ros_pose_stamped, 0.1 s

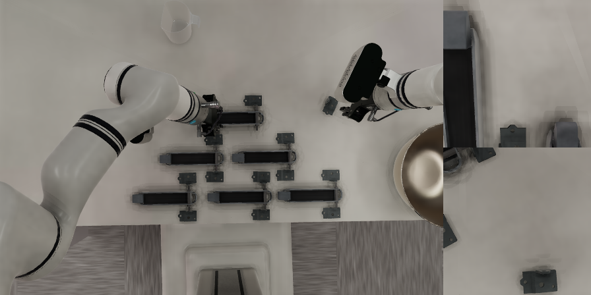R 409 -268 48, 8 7 -99, 90 -43 4, 30. L 382 25 21, 0 -31 -95, 100 0 0, 30. Camera 295 20 720, 3 0 -100, -2 -100 0
right_pose: {position: {x: 0.4092, y: -0.2680, z: 0.0480}, orientation: {x: -0.845, y: -0.532, z: -0.052, w: 0.010}}
right_gripper: {position: 0.0301}
left_pose: {position: {x: 0.3817, y: 0.0253, z: 0.0211}, orientation: {x: 0.699, y: 0.698, z: -0.110, w: 0.109}}
left_gripper: {position: 0.0301}

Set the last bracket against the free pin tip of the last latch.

right_pose: {position: {x: 0.4105, y: -0.2482, z: 0.0341}, orientation: {x: -0.843, y: -0.536, z: -0.036, w: 0.001}}
right_gripper: {position: 0.0311}
left_pose: {position: {x: 0.3816, y: 0.0256, z: 0.0211}, orientation: {x: 0.699, y: 0.698, z: -0.110, w: 0.109}}
left_gripper: {position: 0.0000}
